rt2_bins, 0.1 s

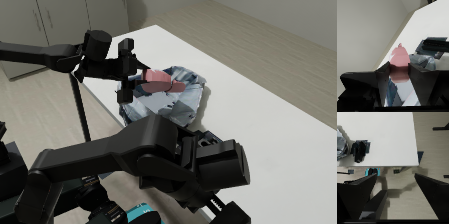R 322 -462 239, 53 2 -85, 1 -100 -2, 86. L 470 -14 236, 90 -21 -37, -42 -58 -70, 30. Camera 58 -688 742, 45 62 -64, 81 -59 0

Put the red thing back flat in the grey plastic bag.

0 128 128 128 128 128 128 0 130 133 128 124 129 132 255
